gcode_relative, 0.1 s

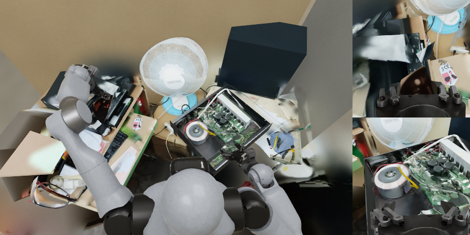R 361 -275 146, 75 21 -62, 24 -97 -2, 90. L 672 387 253, 29 -15 -95, -52 -85 -2, 61. Camera -103 39 1257, 52 -4 -85, -8 -100 -1

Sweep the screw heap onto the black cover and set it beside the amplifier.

T1 G91 G1 X15.3 Y17.6 Z2.5 A-0.5 B0.3 C0.3 S89.8
T2 G91 G1 X-3.4 Y-16.7 Z-4.0 A0.4 B0.1 C0.9 S51.0
